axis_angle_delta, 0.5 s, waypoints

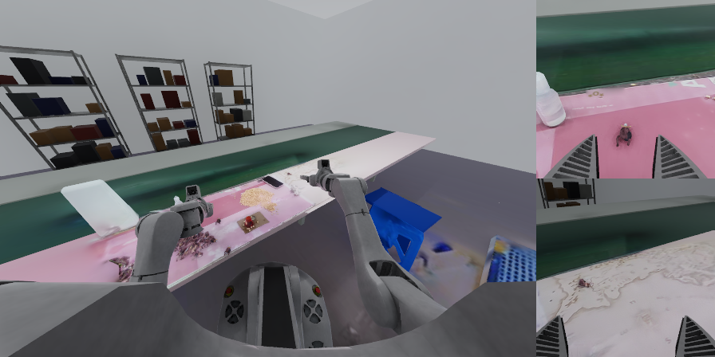R 512 -229 108, 90 0 -43, 0 -100 1, 119. L 305 335 64, 76 29 -58, 35 -94 0, 59. Base. Camera -237 26 549, 86 0 -52, 0 -100 0

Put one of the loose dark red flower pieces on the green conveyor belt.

left position: 2.0 0.5 -2.5; rotation: -0.04 0.13 -0.99 3.7; gripper: 4.2
base: 0.0 0.0 0.0
